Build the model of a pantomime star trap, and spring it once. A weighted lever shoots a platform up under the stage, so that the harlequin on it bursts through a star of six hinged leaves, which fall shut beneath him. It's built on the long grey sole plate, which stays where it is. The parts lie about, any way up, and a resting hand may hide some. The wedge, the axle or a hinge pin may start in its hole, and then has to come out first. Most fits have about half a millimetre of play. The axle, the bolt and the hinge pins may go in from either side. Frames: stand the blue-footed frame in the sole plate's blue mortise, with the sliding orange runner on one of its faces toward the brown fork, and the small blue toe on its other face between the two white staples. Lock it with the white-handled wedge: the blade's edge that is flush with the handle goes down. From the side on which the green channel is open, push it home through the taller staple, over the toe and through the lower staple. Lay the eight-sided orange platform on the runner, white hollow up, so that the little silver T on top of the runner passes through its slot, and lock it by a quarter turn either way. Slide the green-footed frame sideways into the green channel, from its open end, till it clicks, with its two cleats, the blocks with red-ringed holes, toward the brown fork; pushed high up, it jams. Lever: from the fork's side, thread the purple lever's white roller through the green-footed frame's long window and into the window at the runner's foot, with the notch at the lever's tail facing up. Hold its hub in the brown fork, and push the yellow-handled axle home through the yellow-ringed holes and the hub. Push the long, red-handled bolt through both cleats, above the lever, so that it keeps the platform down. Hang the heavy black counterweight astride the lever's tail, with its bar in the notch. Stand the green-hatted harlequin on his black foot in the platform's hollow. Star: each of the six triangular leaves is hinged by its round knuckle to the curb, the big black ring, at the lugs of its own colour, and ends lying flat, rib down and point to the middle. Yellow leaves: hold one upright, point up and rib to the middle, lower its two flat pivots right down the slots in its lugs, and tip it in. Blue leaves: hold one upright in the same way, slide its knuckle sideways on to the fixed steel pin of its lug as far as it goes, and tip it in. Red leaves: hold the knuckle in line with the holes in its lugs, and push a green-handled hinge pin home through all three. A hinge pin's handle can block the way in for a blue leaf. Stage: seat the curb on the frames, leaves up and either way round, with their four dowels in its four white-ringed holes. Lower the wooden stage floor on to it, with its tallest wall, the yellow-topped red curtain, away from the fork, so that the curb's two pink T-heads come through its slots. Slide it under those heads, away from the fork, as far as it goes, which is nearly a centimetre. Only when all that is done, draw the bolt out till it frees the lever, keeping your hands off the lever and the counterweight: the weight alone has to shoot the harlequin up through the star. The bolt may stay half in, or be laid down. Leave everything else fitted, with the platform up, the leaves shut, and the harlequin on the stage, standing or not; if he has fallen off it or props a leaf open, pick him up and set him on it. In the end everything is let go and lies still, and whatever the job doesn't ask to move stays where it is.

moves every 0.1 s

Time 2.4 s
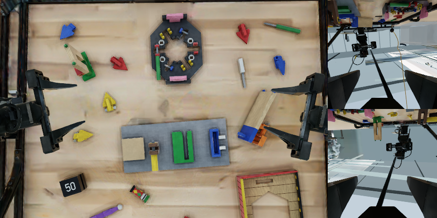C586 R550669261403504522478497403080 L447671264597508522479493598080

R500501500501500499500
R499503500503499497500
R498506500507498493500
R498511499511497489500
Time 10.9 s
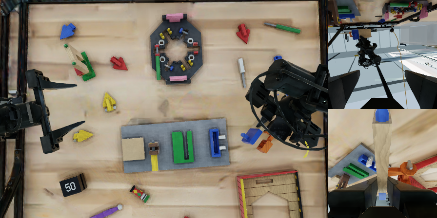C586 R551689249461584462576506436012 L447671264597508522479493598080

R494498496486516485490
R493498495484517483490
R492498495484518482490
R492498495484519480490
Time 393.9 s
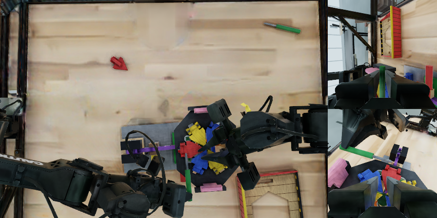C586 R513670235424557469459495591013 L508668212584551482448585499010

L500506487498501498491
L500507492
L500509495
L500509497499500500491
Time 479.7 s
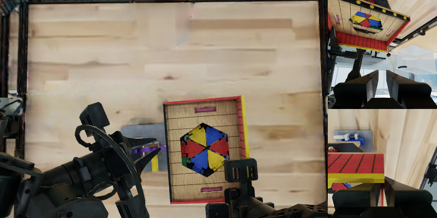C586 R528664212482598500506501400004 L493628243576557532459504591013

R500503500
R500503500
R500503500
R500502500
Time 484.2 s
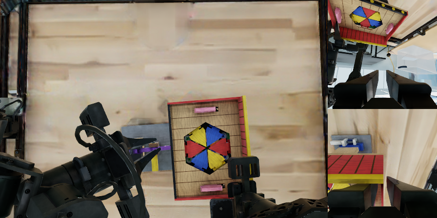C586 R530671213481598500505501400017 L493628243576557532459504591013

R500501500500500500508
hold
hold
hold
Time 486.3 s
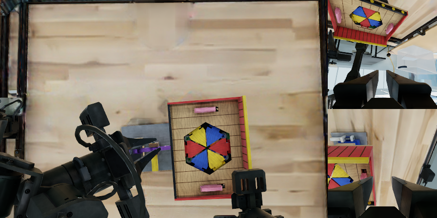C586 R531662208481598500506501400030 L493628243576557532459504591013

hold
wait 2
R499500499501498500500
R496502496503494502500
R491504492506488504500
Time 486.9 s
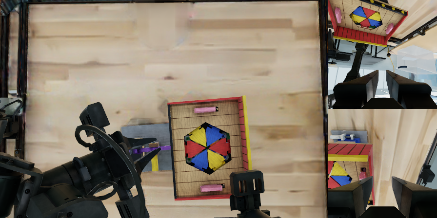C586 R529663207479598501510504401030 L493628243576557532459504591013

R486506487509481505500
R482507483512476506500
R481508479514473507500
R480509476517470507500
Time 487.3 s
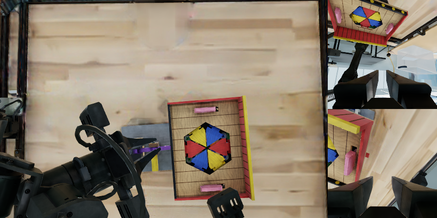C586 R523666200470595509542521412030 L493628243576557532459504591013

R481509473518469507500
R481509472519469508500
R483509470519469507500
R486509470520471506500
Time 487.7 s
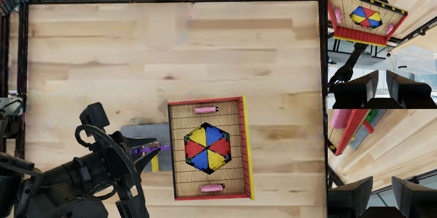C586 R515670188456588516571545446030 L493628243576557532459504591013

R489508472519474506500
R491507475517478505500
R493506478514481504500
R495504483511486503500
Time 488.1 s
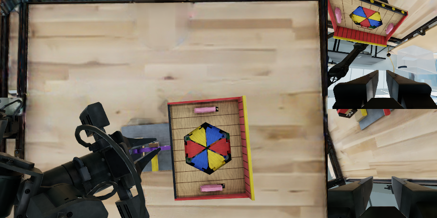C586 R512673179446582520579558479030 L493628243576557532459504591013

R498503490507492502500
R499501496503497501500
hold
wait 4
R496509510505501498500
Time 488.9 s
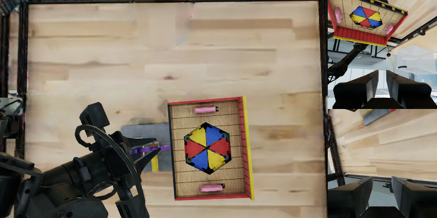C586 R512674177444580521579559485030 L493628243576557532459504591013

R487531537516503495500
R481554569528505490500
R485564588535505485500
R493556584532504484500
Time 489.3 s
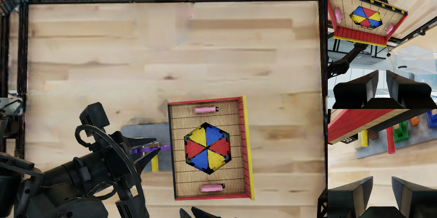C586 R506694205458574553587548501030 L493628243576557532459504591013

R500536558522503488500
R501515525509501494500
R501503505
hold
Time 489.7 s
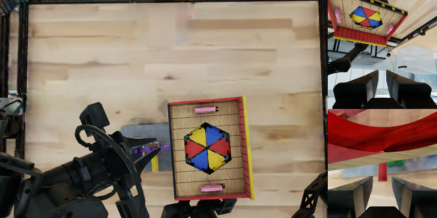C586 R507700216465569563591541506030 L493628243576557532459504591013

hold
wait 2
R499501501
R498502503
R498503503
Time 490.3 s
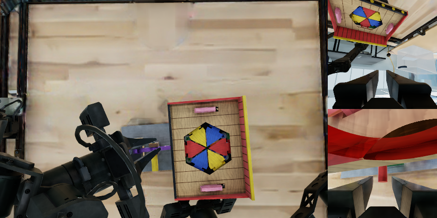C586 R507700216465569563591541506030 L493628243576557532459504591013

R499504503
R499502502
R499502502
R498502502
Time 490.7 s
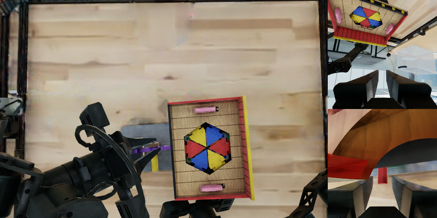C586 R506701217465569563591541506030 L493628243576557532459504591013

R499504503
R499503503
R498503503
R498503504
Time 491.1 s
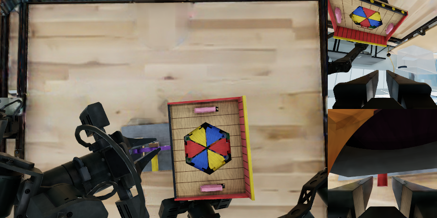C586 R506703218465569563591541506030 L493628243576557532459504591013

R498503503
R498503503
R498503503
R498503503
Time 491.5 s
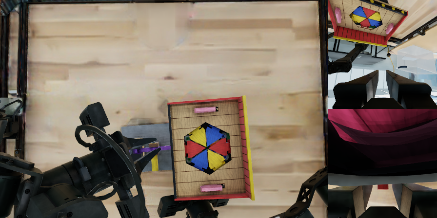C586 R505704220465569563591541506030 L493628243576557532459504591013

R499503503
R499503503
R500502502
hold
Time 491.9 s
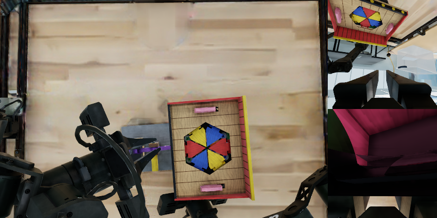C586 R504705220465569563591541506030 L493628243576557532459504591013

R499500500500500500470
R499500500500500500470
R500500499500500500482
R500500500501500500484
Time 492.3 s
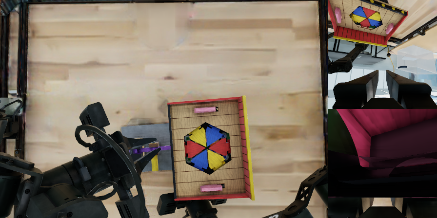C586 R504705220465569563591541506017 L493628243576557532459504591013

R500500500501500500484
R500500500500500501484
hold
hold
